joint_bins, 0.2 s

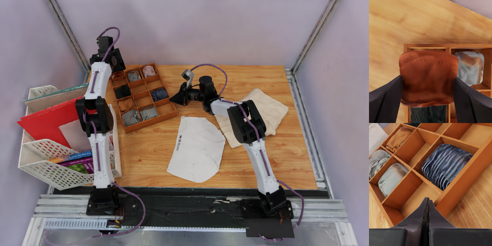R joints 27 144 99 31 -47 17, 492 88 66, 25 95 -17, 84 -30 -46, 0. L joints 4 142 139 -41 -12 -13, 622 377 130, 68 25 -69, 37 -93 3, 59. Camera -173 6 958, 51 2 -86, 2 -100 -1

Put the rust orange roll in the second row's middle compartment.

128 128 128 128 128 128 0 121 107 90 142 121 124 140
